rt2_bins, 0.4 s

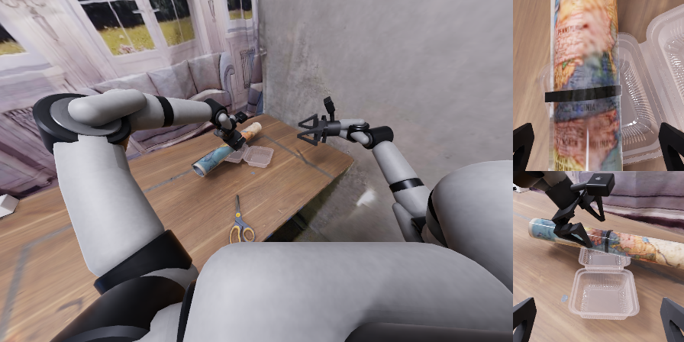R 580 -119 212, 24 95 -19, 97 -24 0, 89. L 641 167 116, 57 -8 -82, -54 -78 -30, 89. Base. Camera 63 58 501, 70 0 -71, 0 -100 1

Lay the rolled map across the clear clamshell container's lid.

0 128 128 128 128 128 128 2 114 136 161 128 124 130 0 128 128 128
